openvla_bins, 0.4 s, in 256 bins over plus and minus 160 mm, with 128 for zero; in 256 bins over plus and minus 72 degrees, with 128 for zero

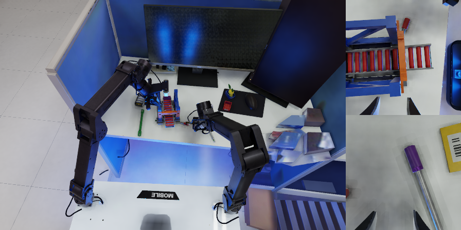R 146 49 1048, -2 9 100, 100 5 1, 32. L -71 -60 963, 48 48 74, 1 84 -54, 24. Camera 946, 3 -56 -83

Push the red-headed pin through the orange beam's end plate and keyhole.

119 127 133 143 95 94 96 100 105 93 129 144 117 70
